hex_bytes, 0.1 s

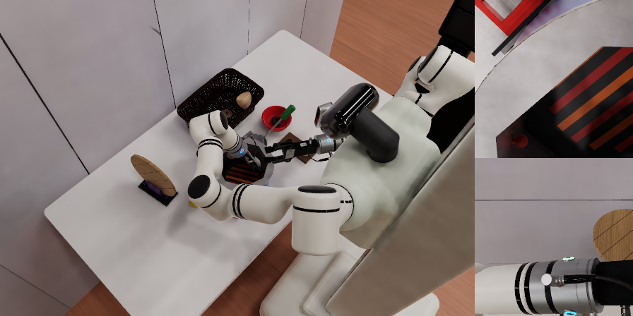R 90 977 615, -98 1 -22, 1 100 0, 51. L 52 1104 661, 37 91 19, -47 1 88, 39. Camera 1202, 0 85 53, 100 0 0

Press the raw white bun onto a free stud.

8008008008008008002A67ED803806800800800FFF
